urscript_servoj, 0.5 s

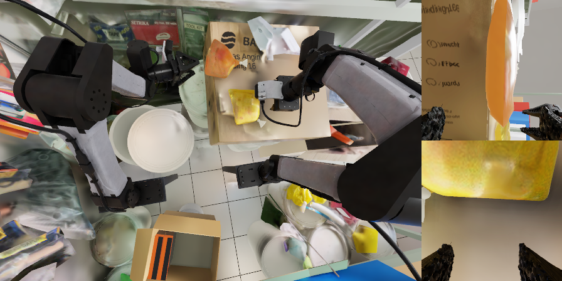R joints -17 83 49 -51 -4 -99, 241 -291 59, 11 3 -99, 98 -14 11, 53. L joints -15 132 58 48 59 -58, 414 -29 38, 23 -95 -21, -10 -24 97, 76. Camera 57 1 564, 15 -10 -98, -15 -99 7
servoj([-0.2942, 1.4438, 0.8587, -0.8822, -0.0624, -1.7316]) # right
rq_move(112) # right
servoj([-0.2581, 2.3028, 1.0151, 0.8416, 1.0314, -1.0187]) # left
rq_move(49) # left

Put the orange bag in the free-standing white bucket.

servoj([-0.2697, 1.5009, 0.8054, -0.7149, -0.0665, -1.6982]) # right
rq_move(114) # right
servoj([-0.3085, 2.3348, 1.0636, 0.8753, 0.9573, -1.0800]) # left
rq_move(50) # left
